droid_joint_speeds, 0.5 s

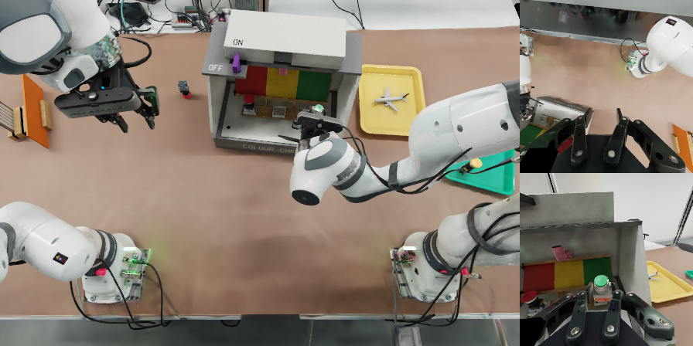R joints -4 12 70 -138 -93 103 142, 411 -159 242, 91 -20 -37, -23 -97 -3, 37. L joints -30 -34 -8 -120 -10 80 134, 232 291 485, -17 -3 -98, -15 99 0, 52. Camera -88 16 1042, 35 1 -94, 0 -100 -1

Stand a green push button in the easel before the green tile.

[0.10, 0.22, -0.24, 0.04, -0.34, -0.04, 0.05, 1.00, -0.01, 0.00, 0.01, 0.00, 0.00, 0.00, 0.00, 0.39]
